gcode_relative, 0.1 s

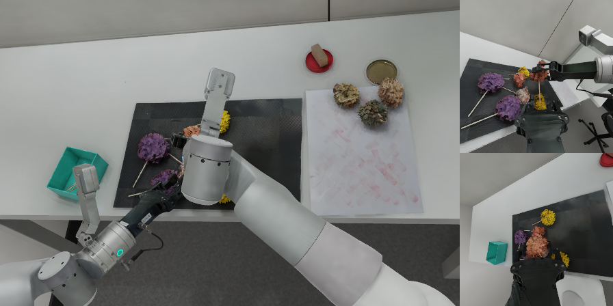R 538 48 125, 57 34 -75, -1 -91 -42, 53. L 458 81 106, 82 -49 -28, -29 -80 52, 27. Camera 155 -205 853, 43 22 -88, 10 -98 -19

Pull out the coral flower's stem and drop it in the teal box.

T1 G91 G1 X0.0 Y0.0 Z0.0 A0.0 B0.0 C0.0 S11.5
T2 G91 G1 X0.3 Y0.0 Z0.0 A0.0 B0.0 C0.0 S27.9
